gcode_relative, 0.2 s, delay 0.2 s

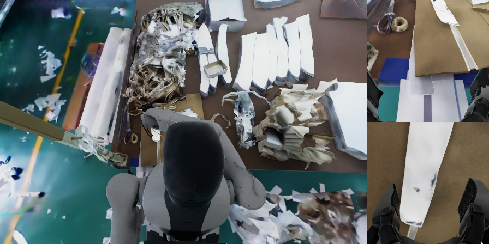R 396 204 51, 23 7 -97, 39 -92 2, 87. L 99 264 71, 99 0 -17, 0 -100 1, 121. Camera 22 9 1166, 33 2 -94, 3 -100 -1

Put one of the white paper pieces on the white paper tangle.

T1 G91 G1 X-2.0 Y1.1 Z-3.6 A-0.2 B0.4 C0.0 S86.9
